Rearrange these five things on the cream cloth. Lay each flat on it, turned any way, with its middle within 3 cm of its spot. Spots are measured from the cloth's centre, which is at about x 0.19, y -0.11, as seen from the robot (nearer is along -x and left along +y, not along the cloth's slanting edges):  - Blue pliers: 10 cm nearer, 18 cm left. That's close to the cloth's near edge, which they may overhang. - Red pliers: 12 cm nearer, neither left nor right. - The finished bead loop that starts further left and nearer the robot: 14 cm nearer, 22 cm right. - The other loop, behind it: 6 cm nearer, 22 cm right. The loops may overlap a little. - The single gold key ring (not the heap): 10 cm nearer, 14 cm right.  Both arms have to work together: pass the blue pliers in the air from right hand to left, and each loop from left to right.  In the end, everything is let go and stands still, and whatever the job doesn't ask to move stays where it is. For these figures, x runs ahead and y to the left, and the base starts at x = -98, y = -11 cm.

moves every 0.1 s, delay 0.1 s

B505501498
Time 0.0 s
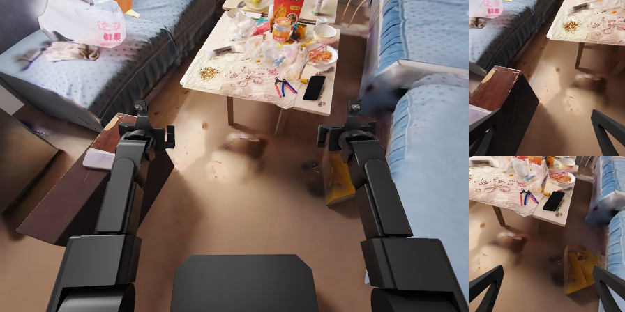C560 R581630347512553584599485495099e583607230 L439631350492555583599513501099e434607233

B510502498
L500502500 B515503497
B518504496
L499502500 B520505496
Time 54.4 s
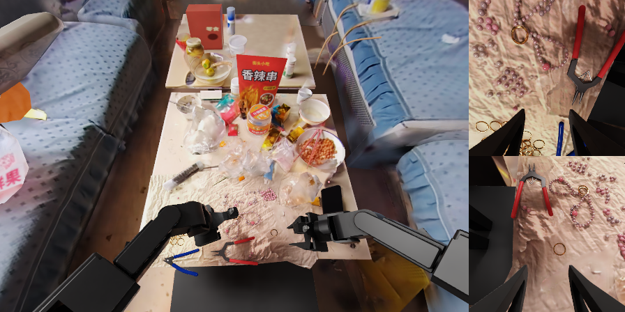C559 R549671281436577500499499600045e621581246 L490672285521598500530494405049e429600232

R532499507499498506500 L525504515500502508509
R542500513500498504500 L541502520500503506506
R540502512 L536498515500503502500
R523504504 L529500515501502504509
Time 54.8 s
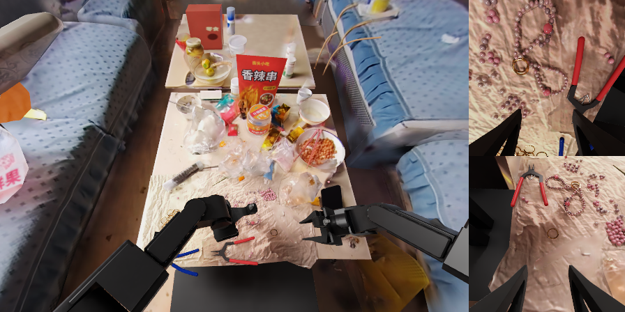C559 R559670285429571498496499600045e624577249 L501673288512599498527495404057e440603239

R506502497 L525504516500502508508
R504501498 L540502518499503507505
R503501498 L535497517501503503500
R503501498 L528502514501503504500
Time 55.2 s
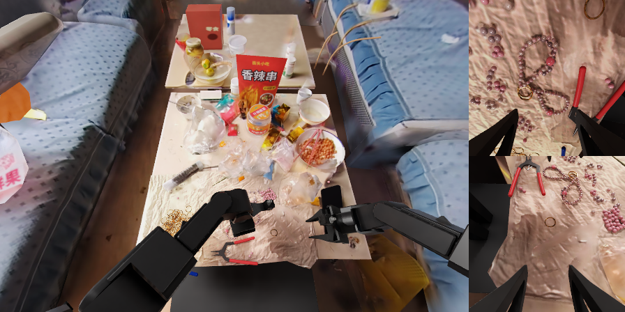C559 R560670284430571498496499600045e625576250 L512674292503600498525497403064e452603246

R504501498 L518511512500503507500
R503501499 L525510512499503506500
L527504513501503504500
L517507510501502502500
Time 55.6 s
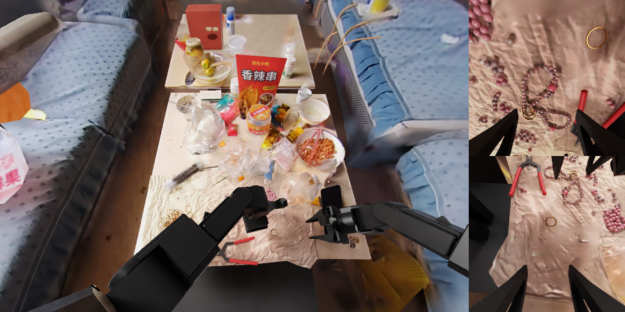C559 R560670284430571498496499600045e625576250 L518678295495600497523499403064e461602253

L506511507e509493520
L501510506e506493519
L501506508501502502500
L501505509
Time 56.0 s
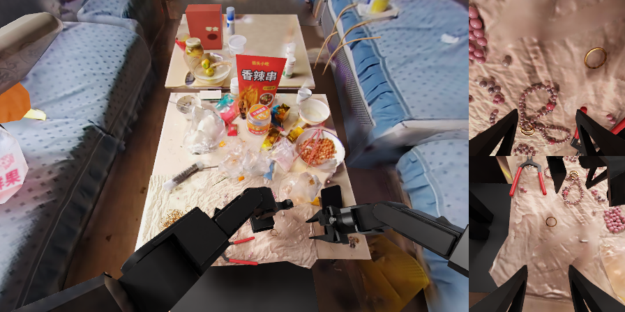C559 R560670284430571498496499600045e625576250 L520683295494600497523498403064e464600257

L503503508
L506502508
L506502509
L504502509
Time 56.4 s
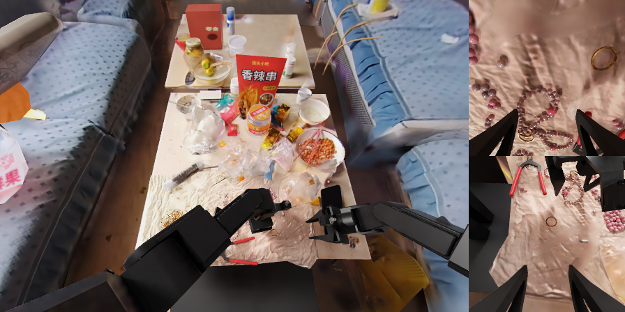C559 R561670284430571498496499600045e625576250 L520686295493600496523498403064e465600259

L503500508e504495513
L504497508e504495512
L502496510502502502500
L501496511
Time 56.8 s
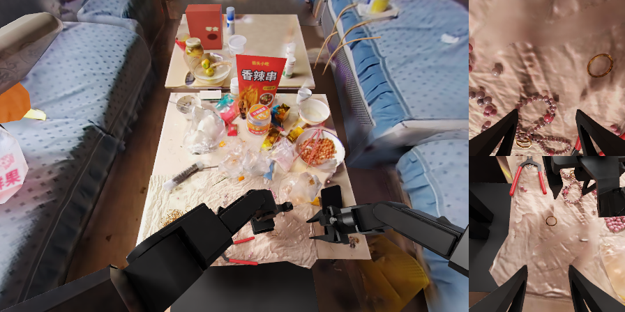C559 R561670284430571498496499600045e625576250 L521686294494600496523498403064e466599261

L500497510
L501497510
L501498507
L502499503
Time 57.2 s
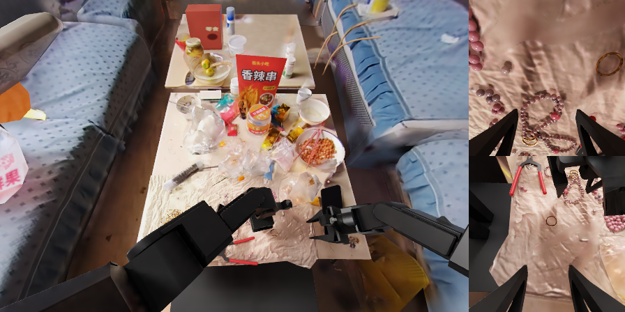C559 R561670284430571498496499600045e625576250 L520686297492600498523499403064e466599262

L503500500
L502499501
L501500501
hold
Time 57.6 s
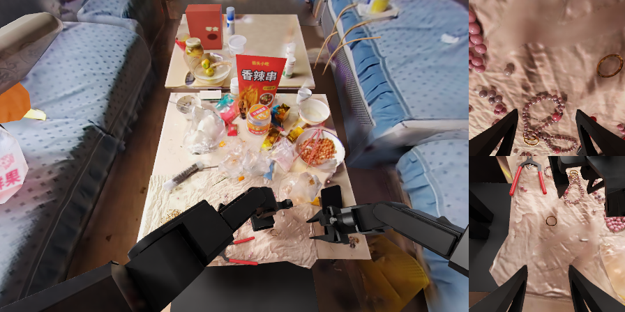C559 R561670284430571498496499600045e625576250 L521686297492600498522499403064e467598262

hold
hold
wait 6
L498502502
L497503503500499499500
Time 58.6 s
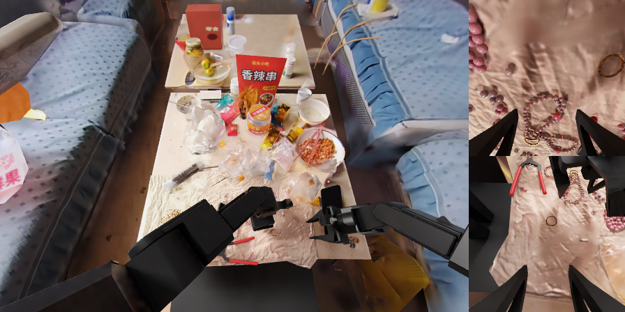C559 R561670284430571498496499600045e625576250 L520686297492600498522499403064e467598263

L496506503
L496508501
L496507500
L499504499
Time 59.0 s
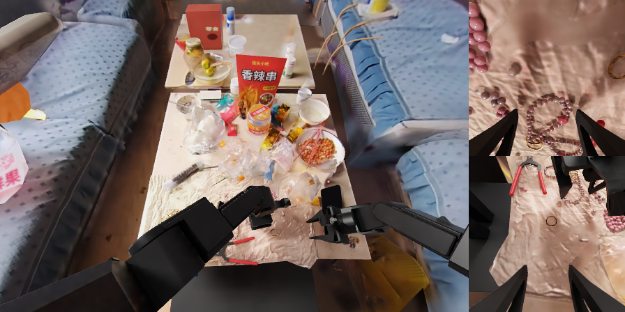C559 R561670284430571498496499600045e625576250 L519688298493600498523499403064e467598264

L501502499
hold
L500501500500499500495e499498506
L499501500500499500495e499497507
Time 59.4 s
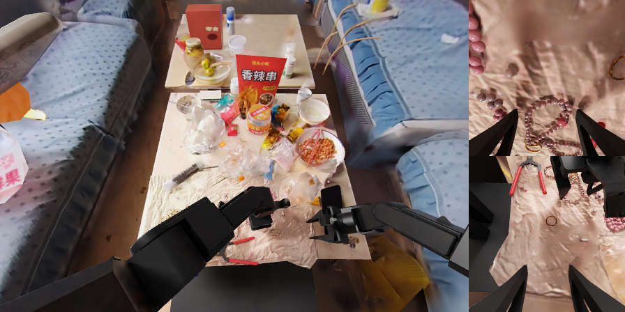C559 R561670284430571498496499600045e625576250 L521688297494600497524499403063e468597265

L495502502500501501493
L496503500
L496503500500498501492
L497502500500499500494
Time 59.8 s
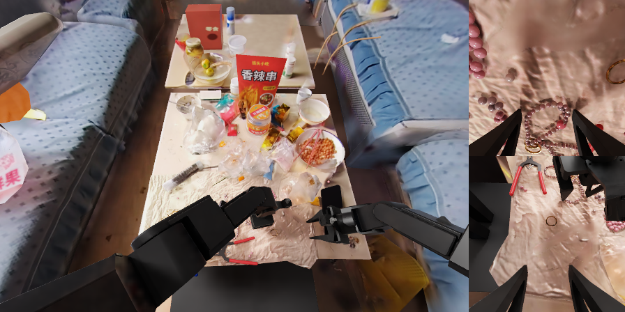C559 R561670284430571498496499600045e625576250 L521688298493600498523500403053e468597266

L498501499499500500489
L498501500500500500491
L500501501500500500493
L500501499500500500493
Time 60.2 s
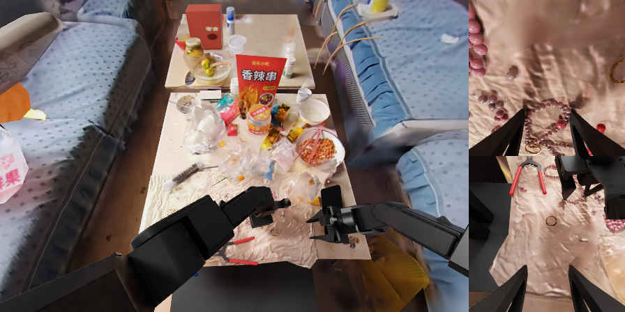C559 R561670284430571498496499600045e625576250 L520688298493600498523499403050e468596266

L500501500500500500493
L500493499
L500485499
L502488500
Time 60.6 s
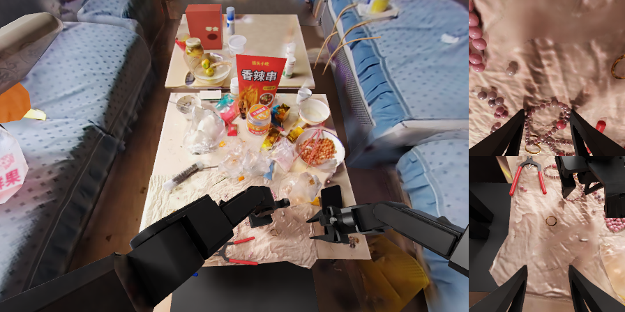C559 R561670284430571498496499600045e625576250 L518686299490599498523500403050e467596266

L507495496500499497490
L507501491
L505502490
L505503490
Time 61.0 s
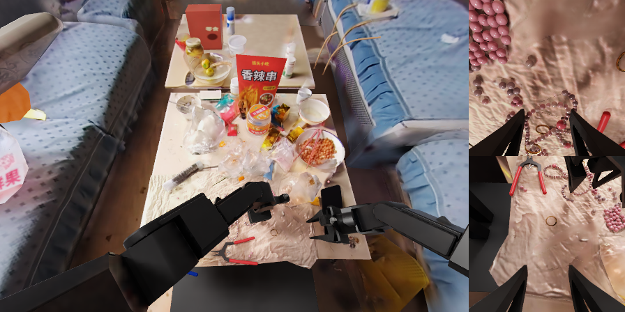C559 R561670284430571498496499600045e625576250 L518684301491600500523502403050e464597266

L505503490
L504502492
L503501496
L503500499
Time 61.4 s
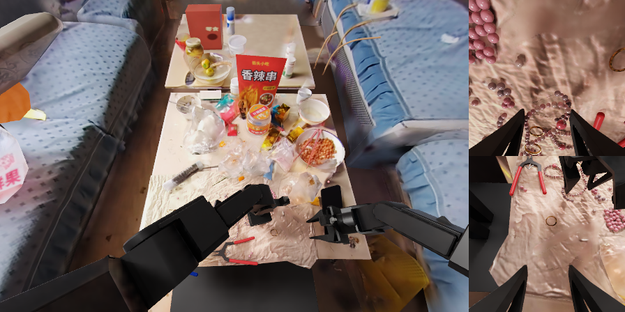C559 R561670284430571498496499600045e625576250 L518685299492600498524500403050e464597265

hold
hold
hold
hold
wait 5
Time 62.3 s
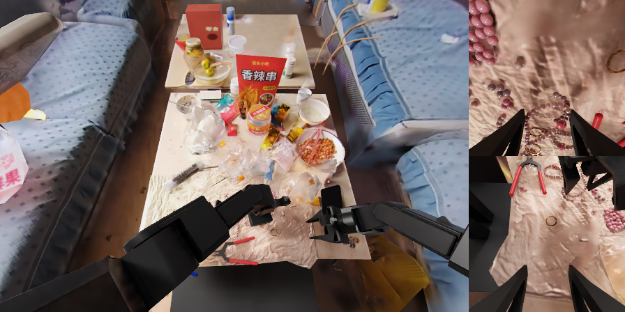C559 R561670284430571498496499600045e625576250 L519685298492600498524500403050e464597265

hold
L499495500500508500490
L498489500500515500490
L496487504502519500490
L489490508503520501490
L487491511503520502490
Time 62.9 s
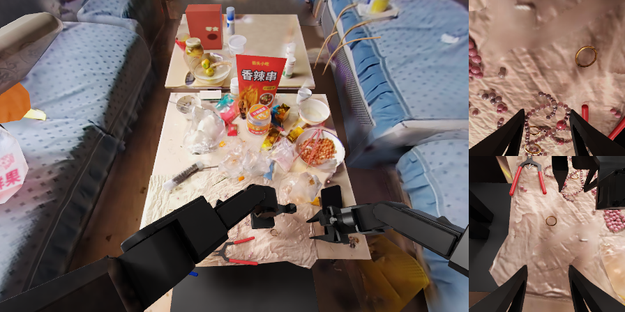C559 R561670284430571498496499600045e625576250 L521681293494600496500496400050e463597266

L490487517504520502490
L492486517505520502490
L491488513504521501490
L489490510504521501490
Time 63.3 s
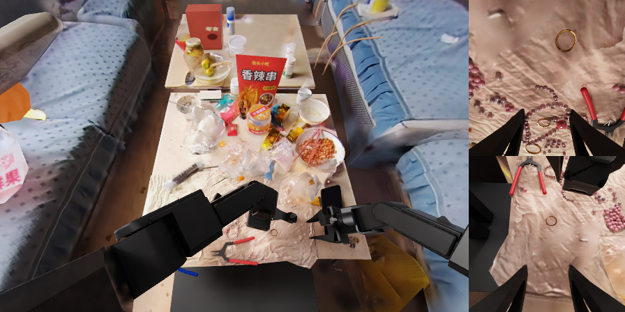C559 R561670284430571498496499600045e625576250 L521677293494600498471497404050e460594270

L486490512504520502490
L488490511504520502490
L489490511504520501490
L489491508503521501490
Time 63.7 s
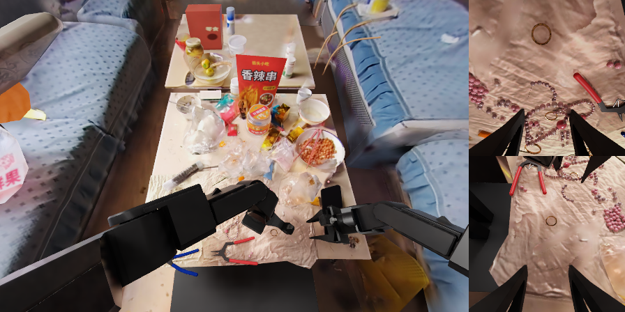C559 R561670284430571498496499600045e625576250 L519675292495600501445498417050e457591275

L486492509504521502490
L486493508504520502490
L487493507504520502490
R489496501501495501500 L487494506503521501490
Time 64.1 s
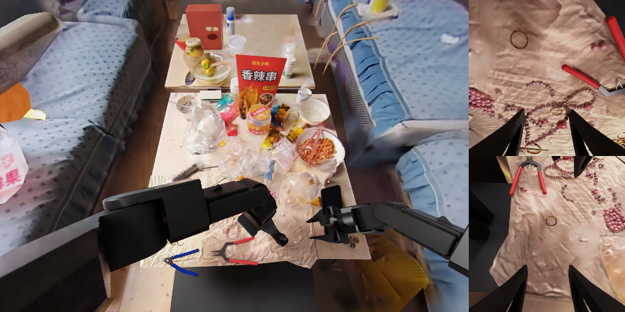C559 R561670284430571498496499600045e624576251 L517673290496600504423499436050e456587281

R478493502501489501500 L487494506503521501490
R467489505501486502500 L485494507504521502490
R459486506502486504500 L485495505504521502490
R455487504502485505500 L486495504503521502490
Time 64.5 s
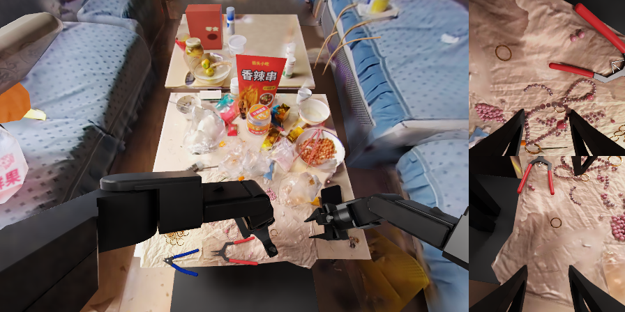C559 R556668285433573487481499598045e622576256 L515671287499600505408501461050e456582287

R459489502501485504500 L486496504503520502490
R462489507501486503500 L485496506504520502490
R461489508502486504500 L485496504503521501490
R462491510502486504500 L484496504503521501490
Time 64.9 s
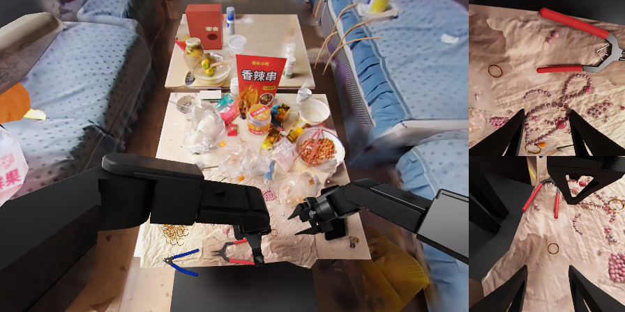C559 R544665287435571475462498592045e615577266 L513671284501600506401502490050e457576293

R464494509500486502500 L484496505503521502490
R468496513500486501500 L485497503503520502490
R470497515501487502500 L487496504503520502490
R482500510501493501500 L491496505502513501490
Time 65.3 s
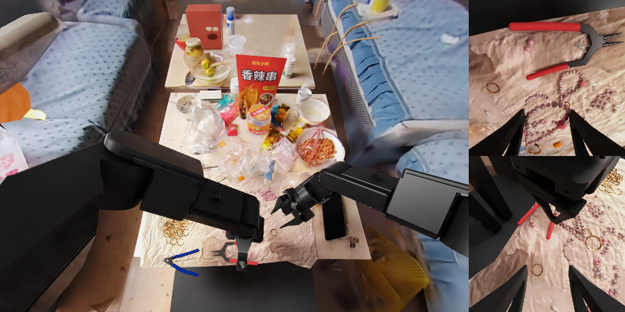C559 R532662291439569462444496583045e605577277 L509670282502600506402501518050e459571298

R484502507500493500500 L494496507503512501490e495497503
R485502507499491500500 L495496506503513500490e493499501
R481501512500492500500 L493498497499510500490
R483498510502495501500 L490500500500507501490
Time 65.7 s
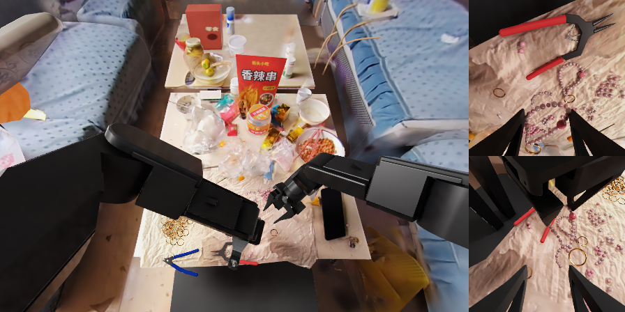C559 R527662294443569456436496577045e597576284 L510669280505600507406503534050e459569299

R489502504501496500500 L489500508502502503490e490502498
R492503502499495500500 L494498513503500501490e487504497
R489502506500496500500 L494500505
R486499508501496501500 L491503497
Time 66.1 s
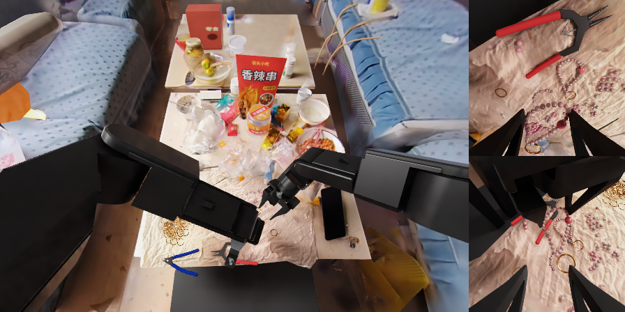C559 R525663296445569453432497573045e592575288 L509668283505599509407501536050e458569299

R488499505501496501500 L493502500
R491502504501496500500 L493502503e489507494
R489501504500496501500 L495501503e489508493
R490500503 L498501497
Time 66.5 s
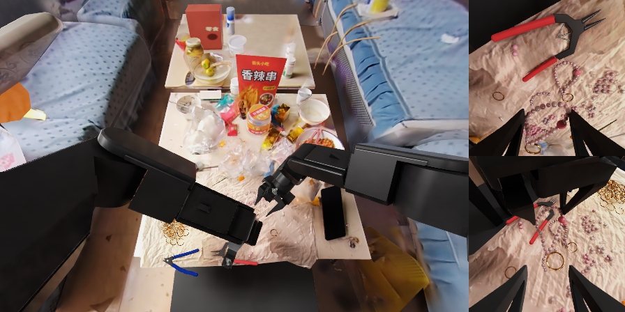C559 R522663298447568450429496570045e588574291 L507669283504600509407500536050e456571298

R493500502 L503500500
R496500500 L503499501
R496500500 L501500502
R496500500 L502500502
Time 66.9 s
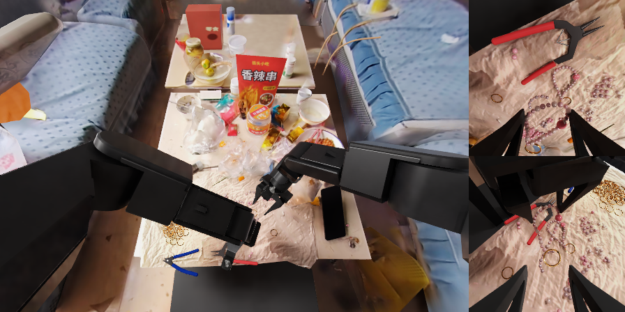C559 R522663298447569450428496570045e586574291 L507669283504600509407501536049e455571297

R496500500
R496500500
R496500500
R498500500
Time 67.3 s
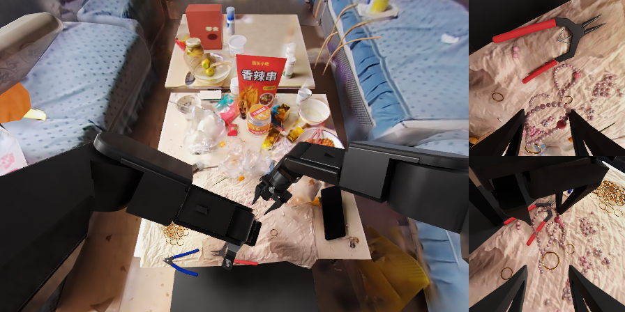C559 R521662298447568450428496569045e585574292 L508669283504600508407501536049e455572297

hold
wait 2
R496505498501499499500
R493508495
R491508493500499499500
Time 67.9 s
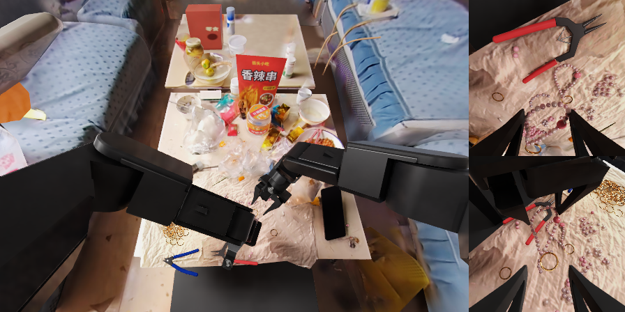C559 R520663299448570450427495568045e584574292 L508669283504600508407501536049e455572297

R493507492
R496509492
R497510490
R496510488
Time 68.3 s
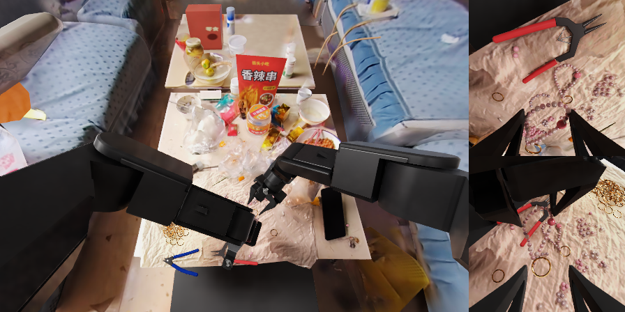C559 R517665298449570451427495568045e581575292 L508669283504600508407501536049e455572297

R496509489
R497507491
R499506491
R499505492499500499495
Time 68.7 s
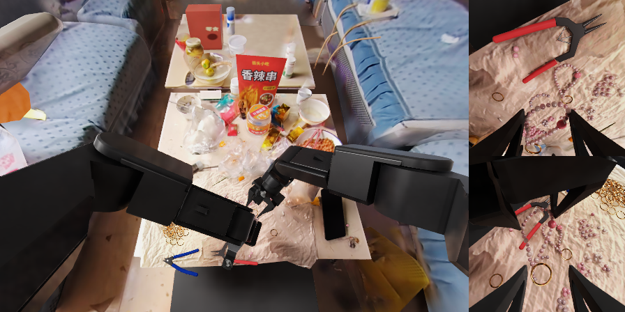C559 R516666297449570450427495568045e580576291 L508669283504600508407501536049e455572297

R500505492499500499495
R498503493499500500492
R498503492499500500495
R498503493499500500492
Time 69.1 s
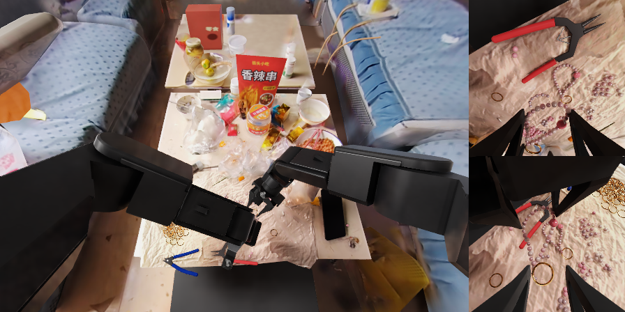C559 R516667297450571451427495568036e580576291 L507669283503600509407500536049e455572297

R497501494499500501495
R498500497499500501487
R498500498499500500490
R499501499500500500494
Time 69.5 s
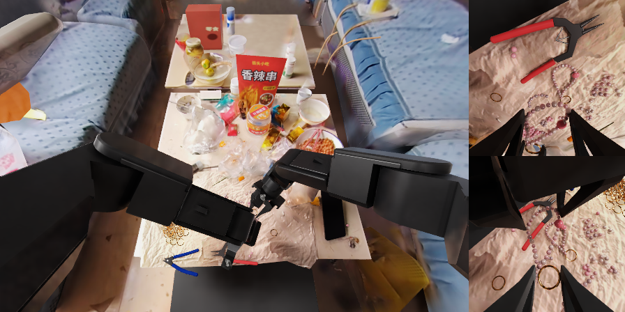C559 R517668295450571450427496568027e580577291 L507669283503600509407500536049e455572297

R498500499500500501494
R498500498499500500494
R500501499500500500504
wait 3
L500500500500500500519
L500500500500500500519
L499500500500500501514
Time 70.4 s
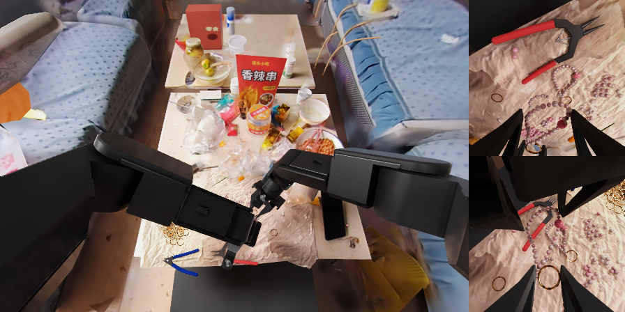C559 R516668295450571450427497568027e580577290 L507669282503600508407500536066e455572297

R501500502
R501500502
R501500502
R501500502 L498498497
R501500502 L497495494
R510500500500508500500 L497491487
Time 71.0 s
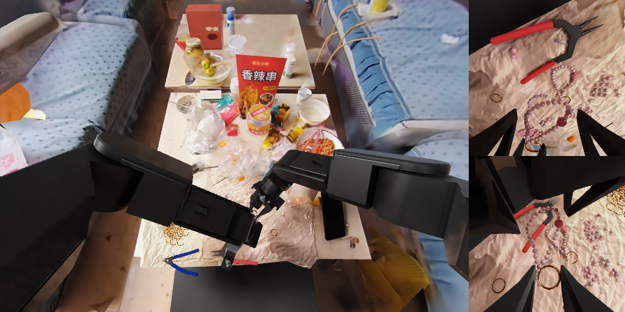C559 R516668295450571450427496568027e582578289 L507668282503600509407500536066e454572296

R518500498500517499500 L494489484
R527500492498520500500 L494494486e486507493
R531502489498520500500 L498498490e490508493
R524500492499520500500 L500501493
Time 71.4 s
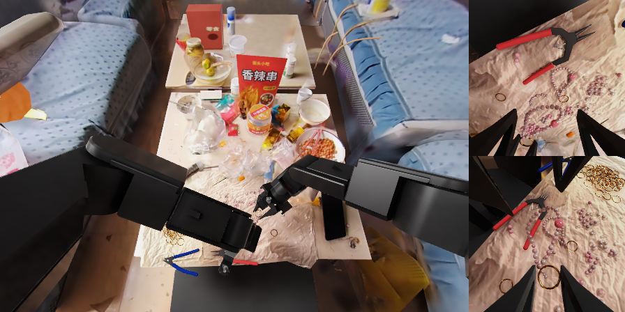C559 R524669294440572465447497584027e593580280 L506665279504599510407500537066e451573295

R519497492499519501500 L499501496
R521498493499519501500 L498501497
R524499494499519501500 L498501497
R526501495499519500500 L498501497
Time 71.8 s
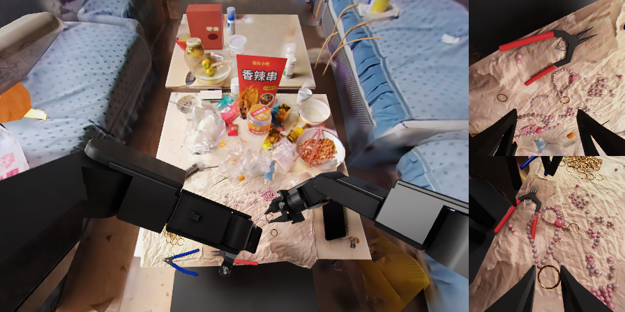C559 R531668292432571482472497596027e606583266 L506665279504600509407500537066e451573295

R525501496499519500500 L499501498
R525502496499519500500 L495510504
R526504497500519500500 L491518511501501499500e493505495
R526505499499520500500 L485525518e493507493
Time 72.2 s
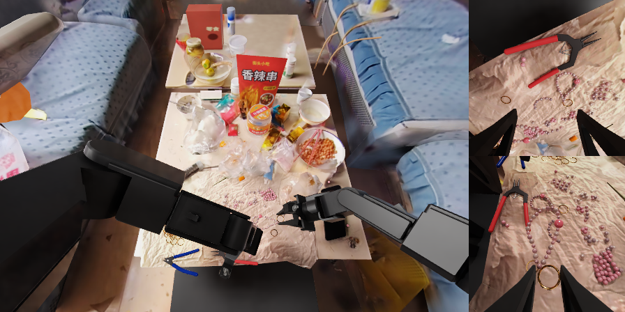C559 R539669292429571502500497600027e614584253 L508666279508599509408504539066e450574294

R525506499498519500500 L478530515500498504500
R525506501499519500500 L484527515502499503500
R526507502499520499500 L487525515503500502500
R526510500499519499500 L490523508
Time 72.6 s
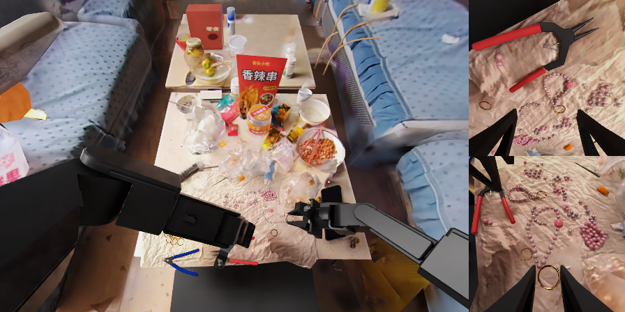C559 R548672293433571521529499596026e617585242 L502676284507599509407503537066e448576292

R523511500499519500500 L491521506
R521517500498519500500 L495517505501501502496e502511490
R519522498498518500500 L499514504e502511490
R512530496497511500500 L502511499
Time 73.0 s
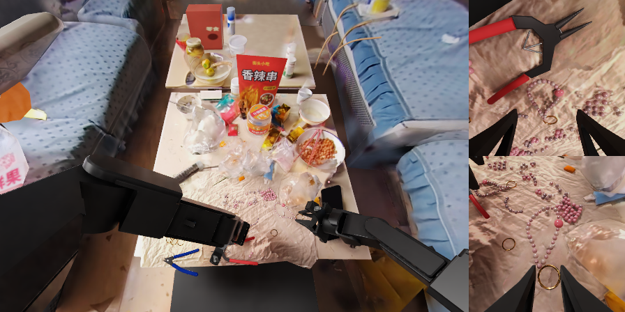C559 R557676296441570539553498585026e616587235 L499683285505599509408501538063e448579289

R505534494497503500500 L501507503
R505530497 L503505506
R506520501 L505505504
R504510501 L505504502e502506495
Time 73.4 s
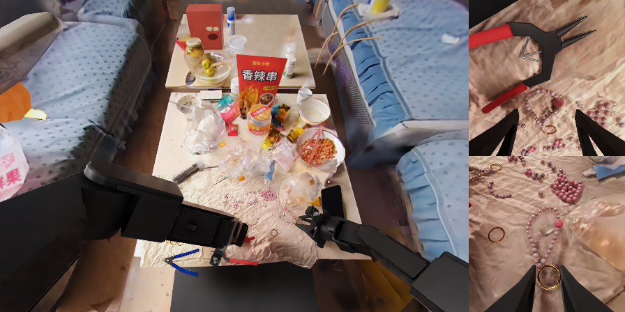C559 R557685294441570540556501583026e612590235 L498685285504600509407501537063e448581288

R502507499 L505502502e501505495
R500504500 L503502500
R499502500 L501501502
R500502501500500499514 L501501503
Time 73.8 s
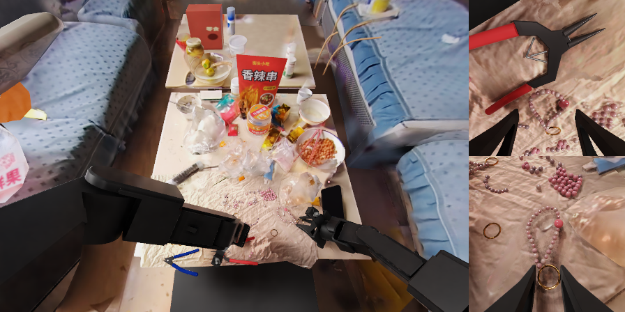C559 R558686294441571539556501583026e611591236 L500685285505599509407501538063e448582286

R500502501500500499514 L501501503
R499501500500499500510 L501501503
L502500502
R501502500 L503500501
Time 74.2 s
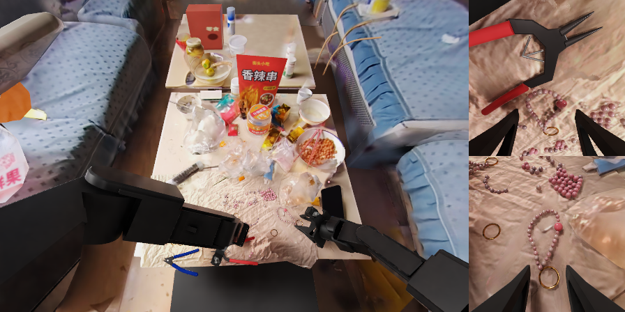C559 R558686294442571539556500583039e611591236 L499685285504599509407500538063e448582286

R501502500 L503500501
hold
R500494500
R501487499
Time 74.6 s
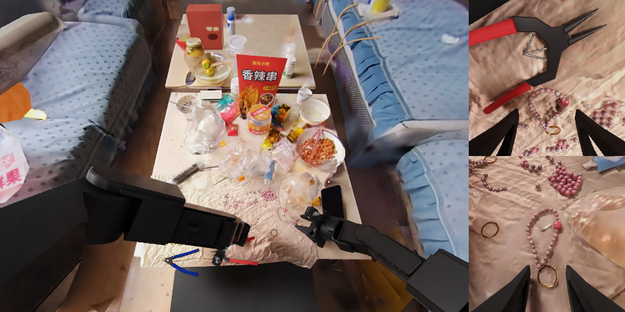C559 R558687294442572539556500583039e612590236 L500685285504599509407501538063e449582286

R501475499
R505471498e517491479
R507476497e514492481
R503479499
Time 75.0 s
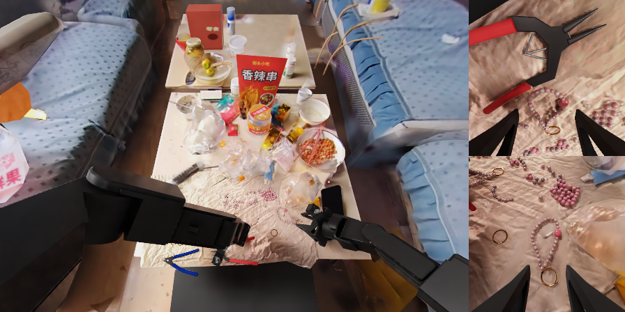C559 R558679294442572539556500583039e615588232 L500685285504599509407501538063e449582286

R502481498 Le496503496
R504483498 Le496504496
R505487498 L498502496
R504488498 L496503495
